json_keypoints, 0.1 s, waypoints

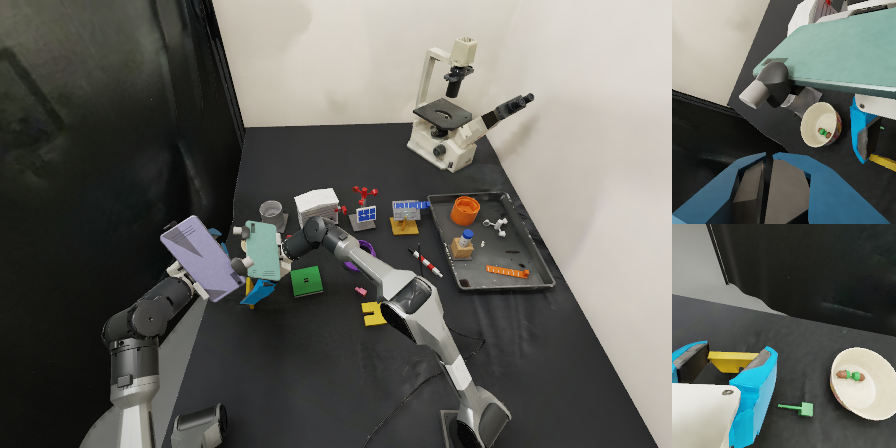R 327 251 80, -10 71 -70, 99 14 1, 68. L 330 258 270, 87 -15 -47, -49 -43 -76, 52. Camera -112 -6 858, 66 1 -75, 1 -100 -1
{"right": {"points": [338.7, 166.5, 164.0, 283.6, 244.8, 79.4, 370.5, 257.4, 79.9]}, "left": {"points": [225.7, 276.7, 325.9, 312.5, 242.7, 242.2, 347.7, 273.7, 297.2]}}

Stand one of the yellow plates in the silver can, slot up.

{"right": {"points": [347.0, 145.2, 189.0, 297.8, 233.9, 114.2, 374.5, 236.5, 106.5]}, "left": {"points": [225.4, 276.2, 326.2, 311.8, 241.3, 242.3, 347.5, 272.9, 297.6]}}
